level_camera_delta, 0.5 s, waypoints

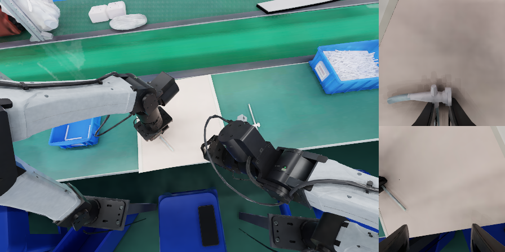R 43 489 143, -47 78 41, 78 59 -23, 55. L -131 539 223, -2 100 3, 74 0 67, 14. Camera 556, -4 91 42, 100 5 0

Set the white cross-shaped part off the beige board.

R429469477526536541501 L502502500500500500486
